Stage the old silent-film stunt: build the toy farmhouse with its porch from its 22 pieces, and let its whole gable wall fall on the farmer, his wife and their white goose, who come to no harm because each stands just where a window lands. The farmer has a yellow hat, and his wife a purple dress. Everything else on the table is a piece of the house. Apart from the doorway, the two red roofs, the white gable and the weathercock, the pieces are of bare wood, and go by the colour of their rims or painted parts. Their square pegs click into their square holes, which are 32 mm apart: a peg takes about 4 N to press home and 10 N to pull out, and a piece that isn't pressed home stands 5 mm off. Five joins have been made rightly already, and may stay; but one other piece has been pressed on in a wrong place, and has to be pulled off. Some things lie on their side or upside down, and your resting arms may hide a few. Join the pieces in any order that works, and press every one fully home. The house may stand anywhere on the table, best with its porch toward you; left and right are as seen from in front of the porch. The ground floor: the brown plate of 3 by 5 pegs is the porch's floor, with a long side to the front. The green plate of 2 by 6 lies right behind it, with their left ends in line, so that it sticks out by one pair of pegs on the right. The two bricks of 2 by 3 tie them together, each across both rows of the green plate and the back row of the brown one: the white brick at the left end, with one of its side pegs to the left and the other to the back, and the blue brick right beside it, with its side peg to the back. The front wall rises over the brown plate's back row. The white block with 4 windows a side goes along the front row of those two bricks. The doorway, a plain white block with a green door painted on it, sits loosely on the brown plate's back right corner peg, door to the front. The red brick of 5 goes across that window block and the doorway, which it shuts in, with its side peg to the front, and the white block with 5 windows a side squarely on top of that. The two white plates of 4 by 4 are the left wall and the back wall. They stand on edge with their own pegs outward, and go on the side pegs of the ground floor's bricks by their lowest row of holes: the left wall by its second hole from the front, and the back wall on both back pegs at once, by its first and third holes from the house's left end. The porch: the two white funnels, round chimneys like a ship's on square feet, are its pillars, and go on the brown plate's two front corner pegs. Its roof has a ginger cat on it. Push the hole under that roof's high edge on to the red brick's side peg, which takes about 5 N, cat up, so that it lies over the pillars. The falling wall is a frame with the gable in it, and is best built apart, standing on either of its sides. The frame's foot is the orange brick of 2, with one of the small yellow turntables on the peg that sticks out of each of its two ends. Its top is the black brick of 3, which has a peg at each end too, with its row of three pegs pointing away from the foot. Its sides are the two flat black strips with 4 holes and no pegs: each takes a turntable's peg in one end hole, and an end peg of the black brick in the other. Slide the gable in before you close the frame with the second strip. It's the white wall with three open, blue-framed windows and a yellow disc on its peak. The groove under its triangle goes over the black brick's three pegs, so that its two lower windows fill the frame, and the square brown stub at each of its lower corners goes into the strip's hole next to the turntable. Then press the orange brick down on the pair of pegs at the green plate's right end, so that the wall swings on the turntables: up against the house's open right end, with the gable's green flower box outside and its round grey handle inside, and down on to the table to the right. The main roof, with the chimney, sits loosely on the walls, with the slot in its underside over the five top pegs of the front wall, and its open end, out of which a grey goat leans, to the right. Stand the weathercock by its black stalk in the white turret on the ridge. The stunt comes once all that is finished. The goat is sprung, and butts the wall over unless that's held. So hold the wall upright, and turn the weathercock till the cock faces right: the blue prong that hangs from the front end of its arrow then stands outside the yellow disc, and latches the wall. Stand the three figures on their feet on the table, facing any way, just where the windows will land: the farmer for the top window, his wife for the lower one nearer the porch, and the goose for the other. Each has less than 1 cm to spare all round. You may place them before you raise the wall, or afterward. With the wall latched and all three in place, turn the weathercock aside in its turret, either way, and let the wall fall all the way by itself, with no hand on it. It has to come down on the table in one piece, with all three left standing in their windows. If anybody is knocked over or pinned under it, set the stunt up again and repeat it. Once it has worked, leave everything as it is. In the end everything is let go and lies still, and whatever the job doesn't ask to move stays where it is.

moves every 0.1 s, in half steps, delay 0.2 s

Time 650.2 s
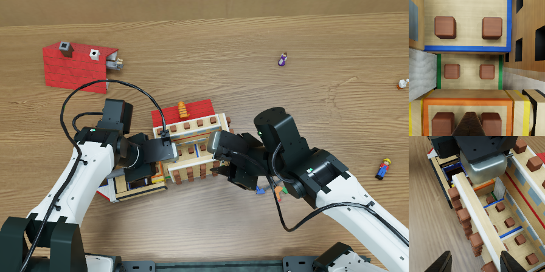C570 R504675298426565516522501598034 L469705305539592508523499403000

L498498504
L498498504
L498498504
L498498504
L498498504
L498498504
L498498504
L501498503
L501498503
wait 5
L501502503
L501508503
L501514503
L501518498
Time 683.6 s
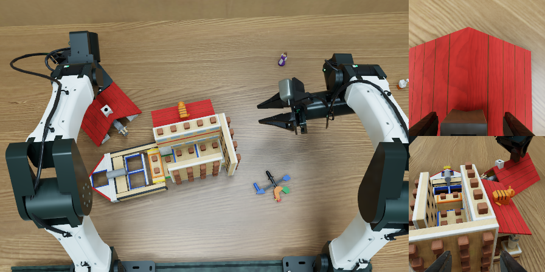C570 R529671325405531497496499600034 L421699356467586538573499568043

R487494499497498507500 L496508498
R488494497496498509500 L496508498
R487494499497498507500 L498508499
R487494499499498508500 L498508499
R487496499497498507500 L500508500
R487494499497498507500 L502506501
R487494499497498507500 L502504501
R487494499499498508500 L502504501
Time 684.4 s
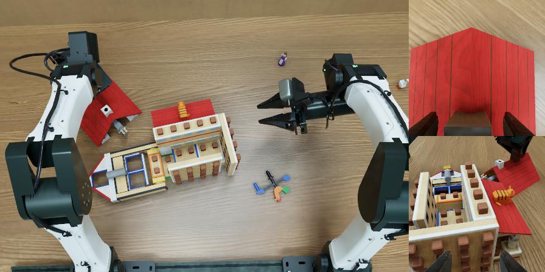C570 R529671325405531497496499600034 L420700356466587537573499568043

R487494499499498508500 L502504501
R487494499497498507500 L502504501
R487494499496498509500 L502504501
R487494499497498507500
R487494499499498508500
R487494499497498507500
R487494499497498507500
R487494499497498507500 L502498501500500500460
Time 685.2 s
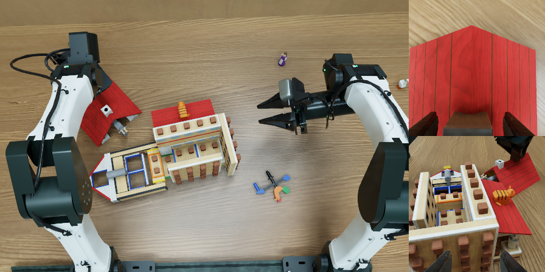C570 R529671325405531497496499600034 L420701356467587537573500568043

R487494499499498508500 L500498500500500500460
R487494499499498508500 L499498502502500501477
R487494499497498507500 L499498502502500501477
R487494499496498509500 L500498500500500500477
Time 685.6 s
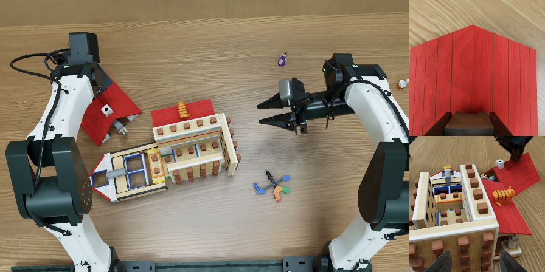C570 R529671325405531497496499600034 L421701356467587537574500568024

R487494499497498507500
R487494499497498507500
R487494499497498507500
R487494499499498508500
R487494499499498508500
R487494499497498507500
R489496500497500507500
R489496500497500507500
R490494498497500507500
R490494498497500507500
R490494498497500507500
R490494498497500507500
R490494498497500507500
R490494498497498507500
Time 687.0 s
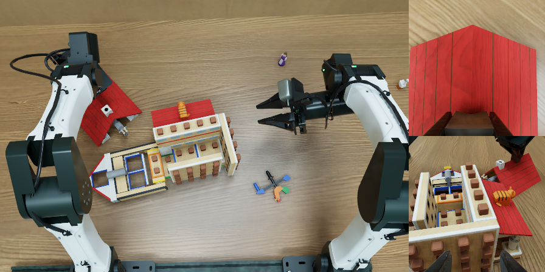C570 R528671325405531497496499600034 L421701356467587537574500568024

R490494498497498507500
R491494501497500507500
R491492501499500508500
R492492499497500507500
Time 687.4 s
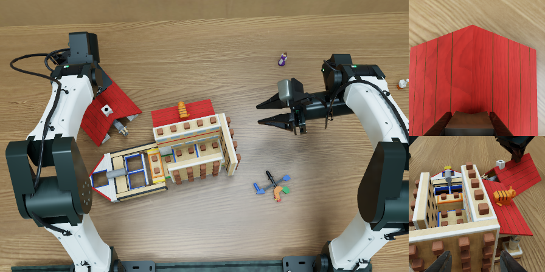C570 R528672325405531496496499600034 L421701356467587537574500568024

R490492498497500507500
R490492498497498507500
R490492498497500507500
R491494501499500508500
R491492501497500507500
R492494499497500507500
R492494499497498507500
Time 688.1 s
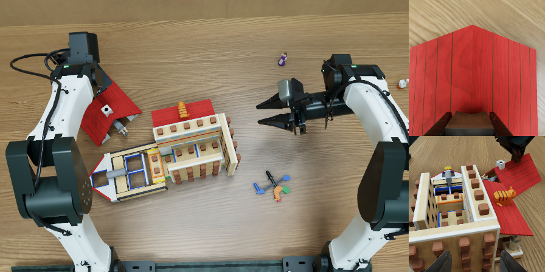C570 R528671325405530496496500600034 L421701356467587537574500568024

R492494499497498507500 L501458509508500501490
R490494502500500506500 L499418517516500502490
R490492504501500507500 L512398524517506501490
R491490501500500506500 L525382528517512501490
R492490499497500507500 L535384530511518500490
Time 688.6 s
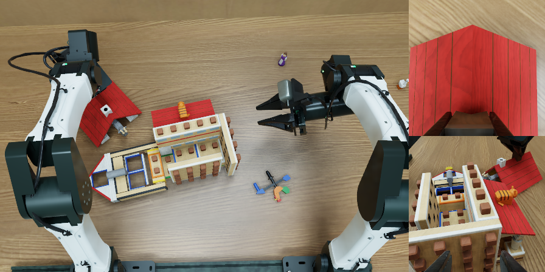C570 R528672325405530496496500600034 L421698356467588535574501568024

R492490499499500508500 L541390530504522500490
R492490499499500508500 L554376531504530500490
R492490499497500507500 L561374530504534500490
R492490499498500506500 L566380514502538501490
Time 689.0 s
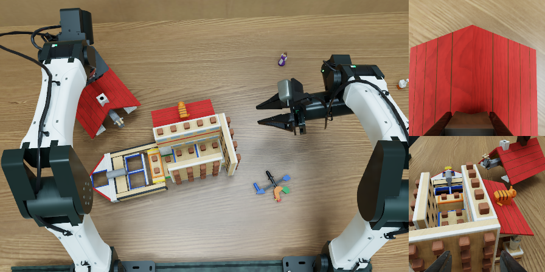C570 R528672325405530496496500600034 L424683358470589536578501563024

R492490499500500506500 L568382504502540501490
R492490499500500506500 L573390491500544500490
R492490499498500506500 L580398486503548499490
R492490499498500506500 L575420481505548498490
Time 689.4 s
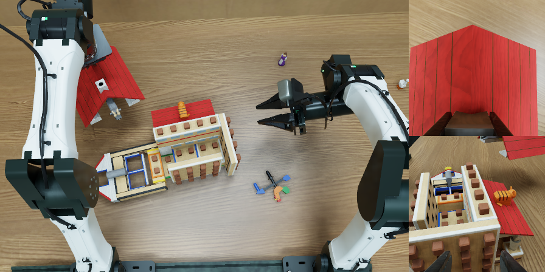C570 R528672325405530496496500600034 L432664357477590537588502548024

R492490499498500506500 L570438482507544499490
R492490499498500506500 L564446477507542499490
R492490499498500506500 L563436470511540500490
R492490499500500506500 L586448465510556498490
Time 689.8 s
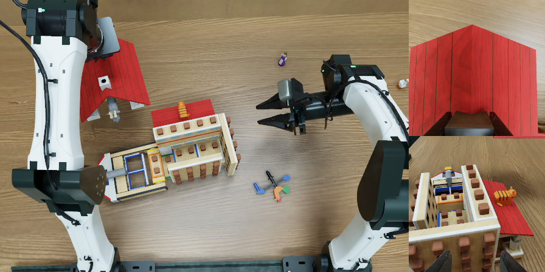C570 R528672325405530496496500600034 L442653354487591539596502528024

R494492500 L608462454505572498490
R496494500 L625468440503586497490
R498496499 L630474437504592495490
L628476432509592495490
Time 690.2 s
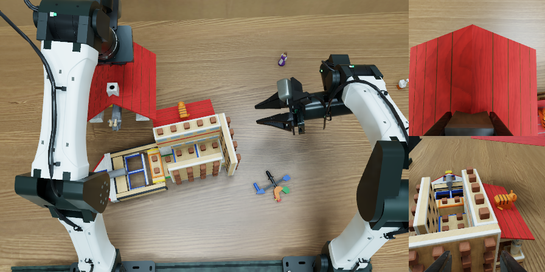C570 R527671325404528496496501600034 L454651349498592539600502501024

L624474426511594494490
L618472415512594492490
L613470411514594488490
L609474405516594487490
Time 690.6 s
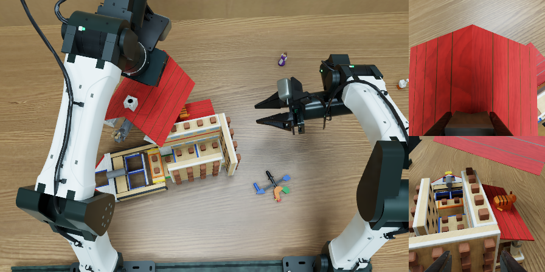C570 R527671325404528496496501600034 L473652340516593533590500457024

L607476400517596485490
L597482398518592484490
L588486398518586482490
L569494412518572484490
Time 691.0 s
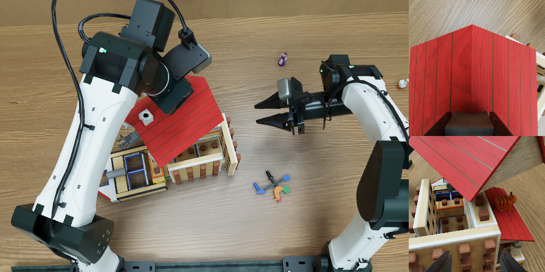C570 R527671325404527496496501600034 L489652326533591524561499421024

L558500424515560485490
L539504447512542486490
L527508461509528489490
L518500473506516490490
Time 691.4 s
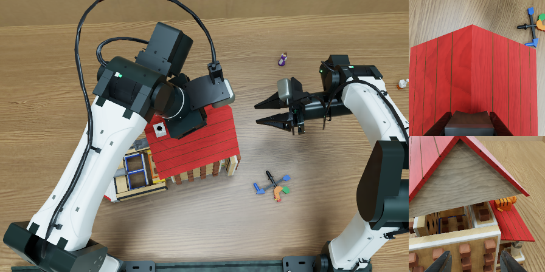C570 R527671325404527496496501600034 L498654315544589515531501405024

L516492476506512490490
L514500488501506492490
L510510498496504494490
L510508498496504494490
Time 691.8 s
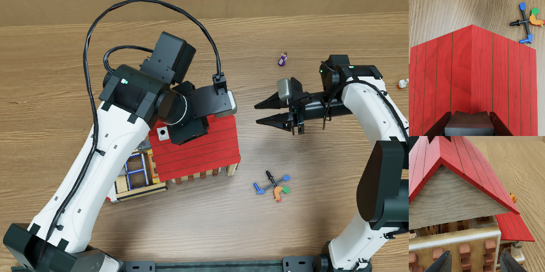C570 R527671325404527496496501600034 L499658314545588513525501403024

L510508496497504492490
L511504494499504493490
L512502492499504493490
L511502494499504493490
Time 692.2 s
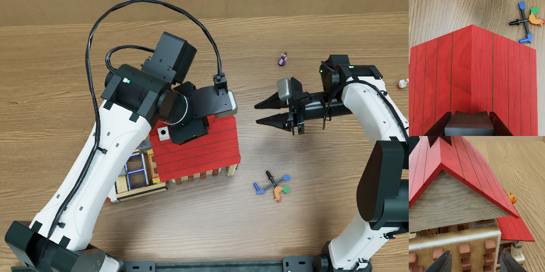C570 R527671325404527496496501600034 L499659314545588512525500403024

L511500494499504493490
L511500494499504493490
L511500494499504493490
L511500494499504493490
L511500494499504493490
L509502493500502496490
L507502494
L502498494
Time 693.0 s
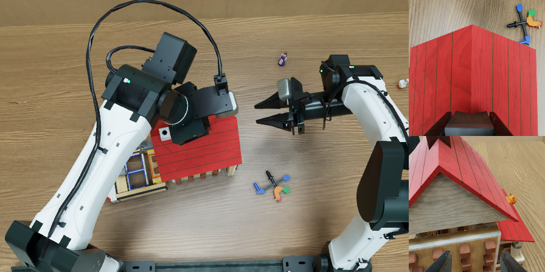C570 R527671325404527496496501600034 L500659314546588511524500403024

L502496496
L502494496
L502494496
L502494496
L503494497
L503494497
L502494496
L502494496
L502494496
L502494496
L501494498
L501494498
L501500498499500497490
L502504496
L502506496
L500506496
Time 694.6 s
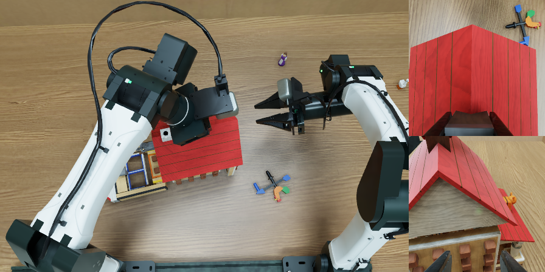C570 R527671325404527496496501600034 L501660314547588510523499403024

hold
L499496497
L499492497
L501490498
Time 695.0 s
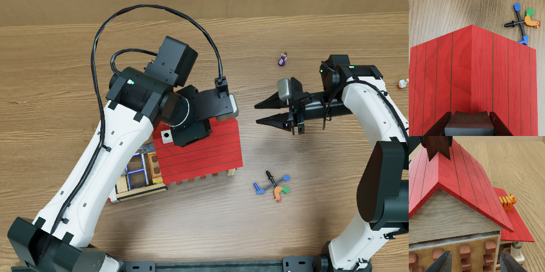C570 R527671325404527496496501600034 L501662313547588509523497403024

L501490498
L501490498
L501492498
L499490497
L499490497
L499492497
L501492498
L501492498
L499492497
L499492497
L499492497
L499492497
L499492497
L499492497
L501492498
L501496498
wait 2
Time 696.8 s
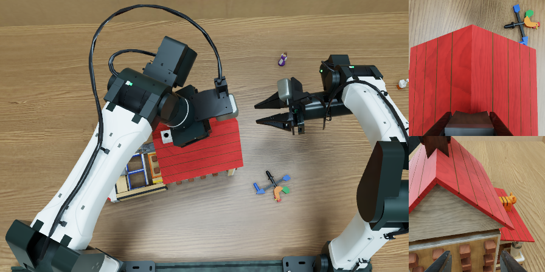C570 R527671325404527496496501600034 L501661313548587510523498403024

hold
L500502500
L497504501
L497504501
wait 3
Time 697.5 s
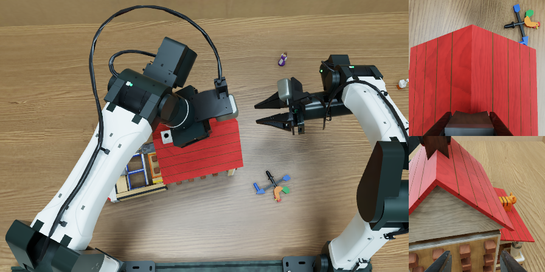C570 R527671325404527496496501600034 L501662313548587510523498403024

L500504500
L500508500
L501510498
L501510498
L499512497
